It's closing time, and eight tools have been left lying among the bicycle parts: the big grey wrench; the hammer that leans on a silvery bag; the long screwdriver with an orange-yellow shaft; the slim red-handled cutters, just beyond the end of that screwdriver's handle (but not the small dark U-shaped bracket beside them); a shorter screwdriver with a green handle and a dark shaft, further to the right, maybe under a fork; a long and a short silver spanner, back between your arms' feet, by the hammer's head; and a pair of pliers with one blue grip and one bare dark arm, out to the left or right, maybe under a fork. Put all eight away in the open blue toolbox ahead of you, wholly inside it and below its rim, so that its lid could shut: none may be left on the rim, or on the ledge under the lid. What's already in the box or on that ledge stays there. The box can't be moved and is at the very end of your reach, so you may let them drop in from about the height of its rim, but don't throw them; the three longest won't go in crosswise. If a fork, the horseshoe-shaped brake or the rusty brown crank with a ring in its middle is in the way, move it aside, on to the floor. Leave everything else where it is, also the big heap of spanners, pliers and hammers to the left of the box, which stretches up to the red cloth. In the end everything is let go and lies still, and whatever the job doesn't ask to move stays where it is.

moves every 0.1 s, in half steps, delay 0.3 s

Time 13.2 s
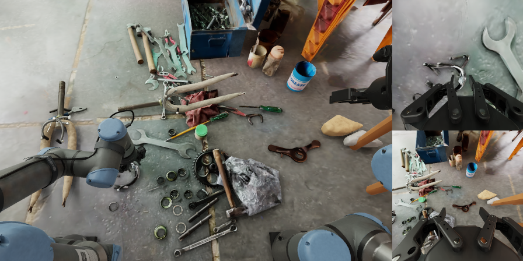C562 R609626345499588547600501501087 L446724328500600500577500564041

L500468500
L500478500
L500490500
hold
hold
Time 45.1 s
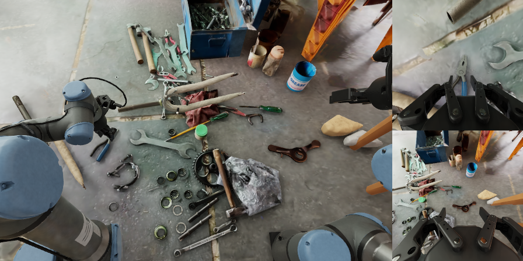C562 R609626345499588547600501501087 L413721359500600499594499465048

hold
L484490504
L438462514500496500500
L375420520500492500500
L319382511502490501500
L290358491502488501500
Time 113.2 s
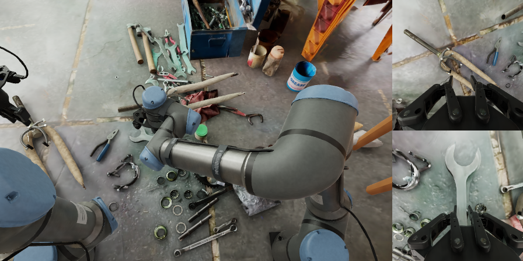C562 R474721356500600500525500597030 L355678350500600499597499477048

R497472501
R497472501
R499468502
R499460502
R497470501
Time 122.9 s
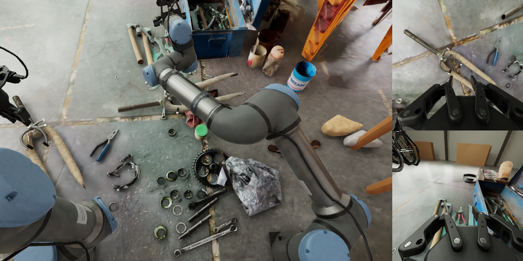C562 R463663477471544585592489537055 L355678350500600499597499477048

R406504316484470483500
R425508301485470482500
R439516263483464478500
R447516287485468482500
R472516286485468482500
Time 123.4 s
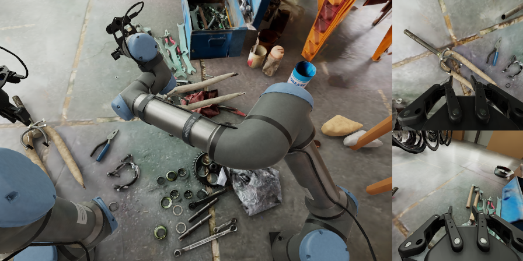C562 R433663429458561567576484563055 L355678350500600499597499477048

R494528257483464478500
R496526280485468479500
R522526288488468478500
R548540269487464476500
R546536291488468478500
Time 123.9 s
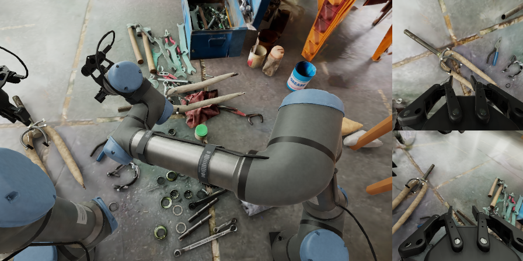C562 R426667371453577543550483585055 L355678350500600499597499477048

R566538308488470478500
R594550300488466474500
R586544318490468478500
R601548339492470479500
R624558336491470476500
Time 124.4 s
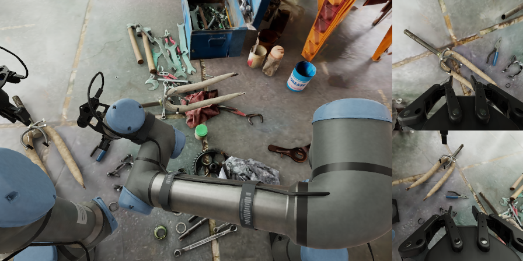C562 R438676326460588525525485596055 L355678350500600499597499477048

R680580291488458467500
R685580325491460469500
R688582355493462470500
R684580380494466471500
R674576407495470474500
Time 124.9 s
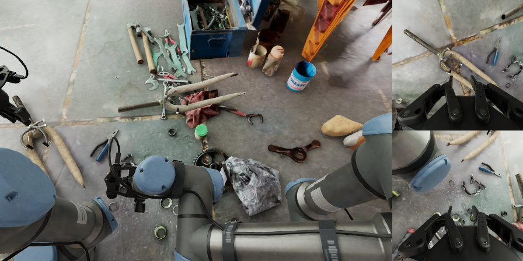C562 R469689287474596509496490599055 L355678350500600499597499477048

R659572428496472476500
R641566450496476479500
R618558464497480482500
R596546477499484486500
R570534485499488490500
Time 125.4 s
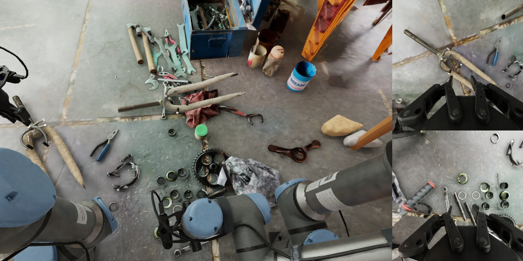C562 R507706266492600501471497596055 L355678350500600499597499477048

R545522492500494493500
R521512496
R505504499
hold
hold
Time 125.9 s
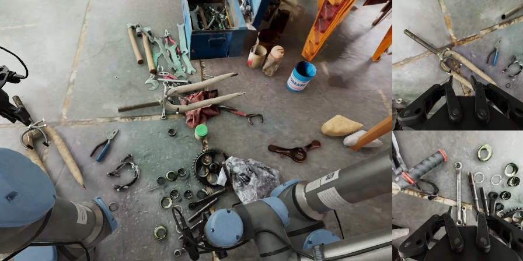C562 R522713263500600500463500593055 L355678350500600499597499477048

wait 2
R502514497500500500481
R502524497500500500481
R503532495500500500482
R500528496
R500528496
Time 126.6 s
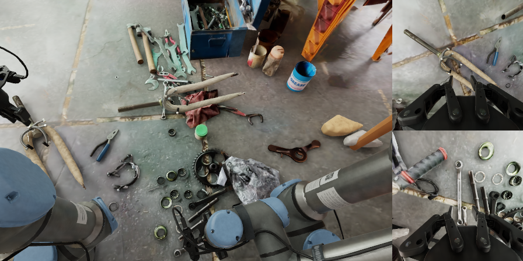C562 R522715262500600500463500593039 L355678350500600499597499477048

R501524498
R503524499
R502520501
R500520500
R500516500
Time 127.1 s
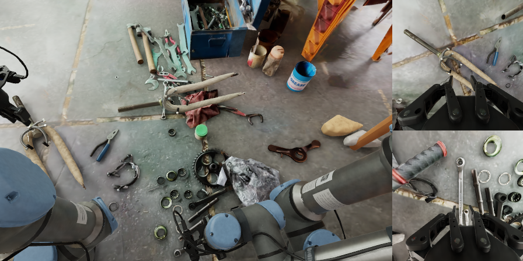C562 R522721262500600500463500593036 L355678350500600499597499477048

R501514498
R503512499
R502512501
R502512501
R500510500
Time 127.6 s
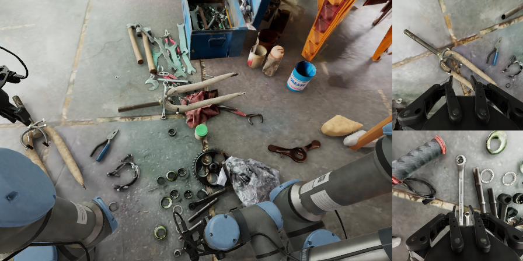C562 R522724261500600500463500593036 L355678350500600499597499477048

R502508501
R500508500
R502508501
R500508500
R502508501
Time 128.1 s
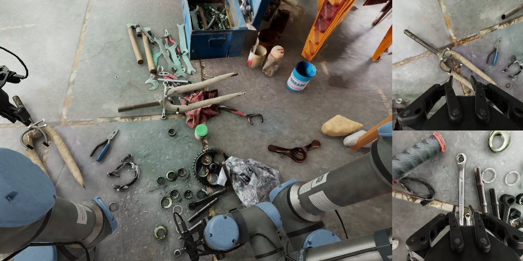C562 R522726261500600500463500593036 L355678350500600499597499477048

R502508501
R502506501
R500506500
R500506500
R502506501
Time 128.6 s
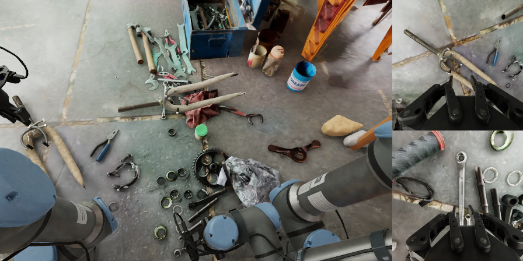C562 R522728261500600500463500593036 L355678350500600499597499477048

R502506501
R502506501
R500508500
R502506501
R502504501
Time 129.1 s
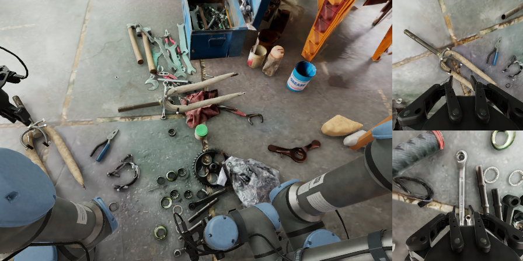C562 R522729261500600500463500593036 L355678350500600499597499477048

hold
hold
hold
R500500500500500500464
R500500500500500500464
R500500500500500500466
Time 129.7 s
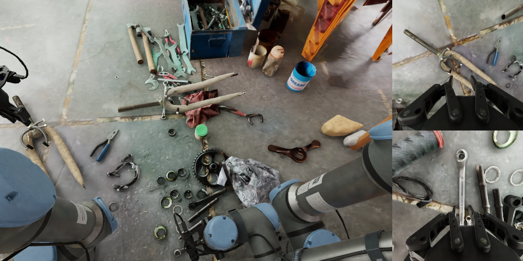C562 R522729261500600500463500593036 L355678350500600499597499477048

R500500500500500500481
R500500500500500500487
R500500500500500500487
R500500500500500500487
hold
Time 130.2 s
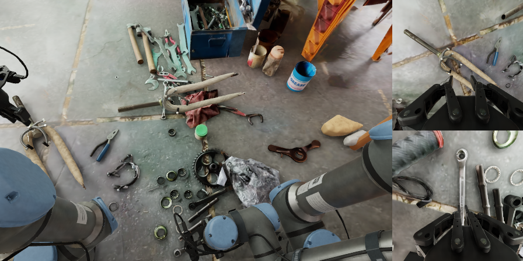C562 R522729262500600500463500593013 L355678350500600499597499477048

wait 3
R500488500500502500490
R500476500500506500490
R498466499500508500490
R497472501500508500490
R497472501500518500490
R500470500500530500490
R498474499500528500490
R498478499500530500490
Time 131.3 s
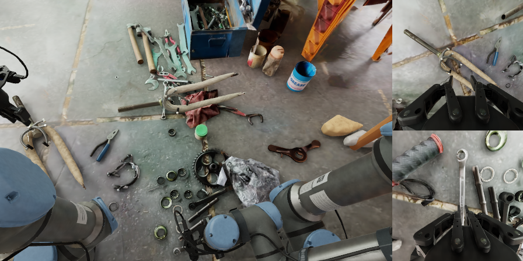C562 R523724262500600500469500595013 L355678350500600499597499477048

R498480499500534500490
R500476500500544500490
R500478500500544500490
R498480499500544500490
R498480499500544500490
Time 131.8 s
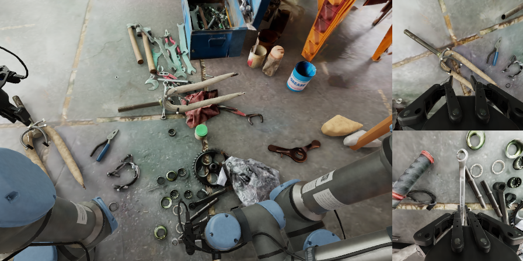C562 R523719262500600500496500600013 L355678350500600499597499477048

R498480499500544500490
R499480502500544500490
R499482502500544500490
R499480502500544500490
R498488499502528501490
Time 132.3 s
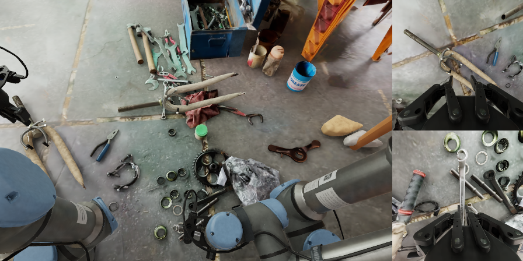C562 R523714262501600500530500595013 L355678350500600499597499477048

R498494499502512501490
hold
hold
hold
R496496500
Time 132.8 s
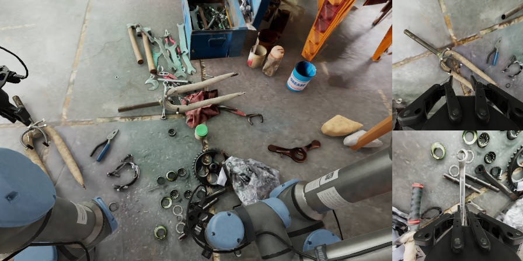C562 R522712262500600501548499588013 L355678350500600499597499477048

R481488505498502503490
R457476509499504506490
R431464517499506509490
R407452525500508512490
R386440540501512514490
R367432557503514518490
R351424575505516519490
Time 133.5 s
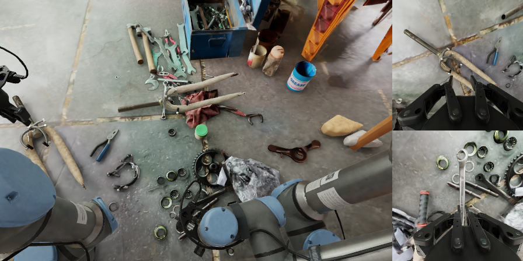C562 R512706264496600500550502587013 L355678350500600499597499477048

R342422598505516522490
R332418625507518523490
R331418654509520524490
R332418683510522525490
R342420715515524526490
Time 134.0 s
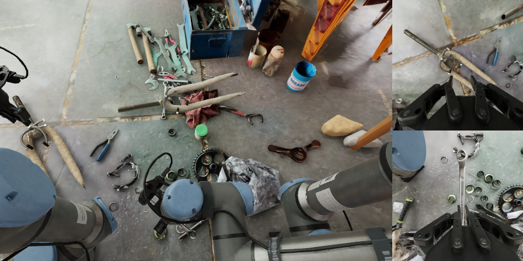C562 R479689282480598505559508580013 L355678350500600499597499477048

R358424744518524525490
R380426773520526524490
R405432796521526522490
R450460697515518514490
R470466709516518512490
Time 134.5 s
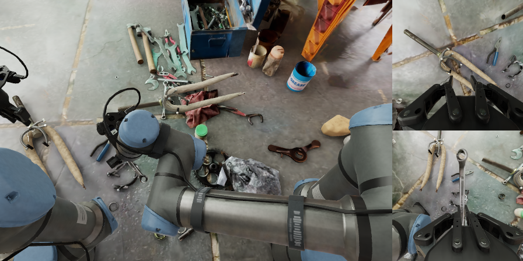C562 R444671331463591521571513569013 L355678350500600499597499477048

R490466742519522514490
R492466720518520513490
R518476720517520510490
R544474743520522510490
R543476721520520510490
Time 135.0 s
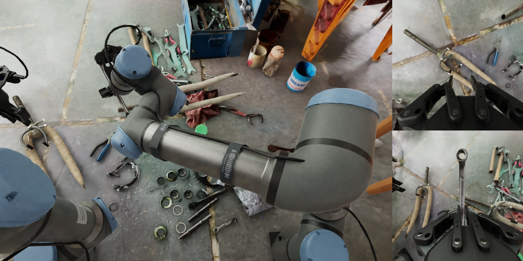C562 R436661387458581540580513558013 L355678350500600499597499477048

R568488711519520507490
R595486727522522506490
R589484707520520505490
R605492689520520503490
R631496695520522503490
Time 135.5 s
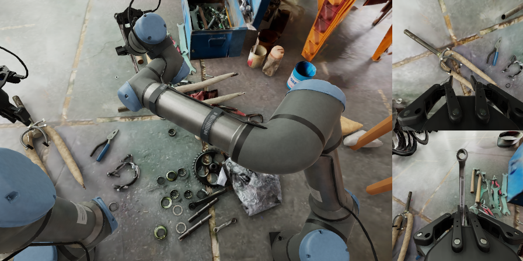C562 R449656436460571558588511547013 L355678350500600499597499477048

R621492675518520504490
R633500654518520502490
R651500651519520500490
R715498697524528499490
R711504664522526499490
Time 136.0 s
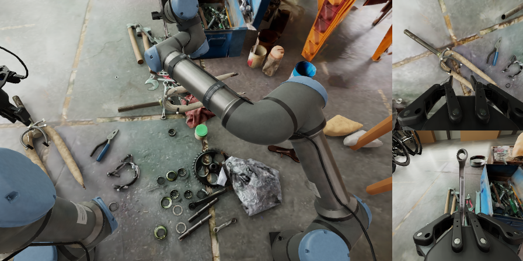C562 R472655473468561572593507535013 L355678350500600499597499477048

R698508636520524498490
R683508607517522499490
R660510584514518497490
R631508562511514497490
R598506543508510498490
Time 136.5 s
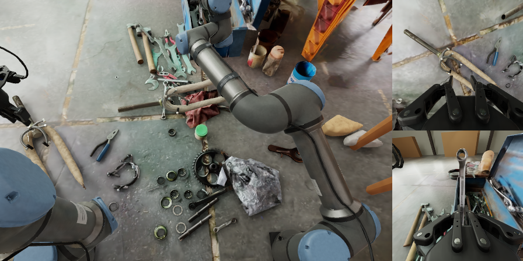C562 R518655510485548587599502516013 L355678350500600499597499477048

R560504525505506499490
R526502511
R506502501
hold
hold
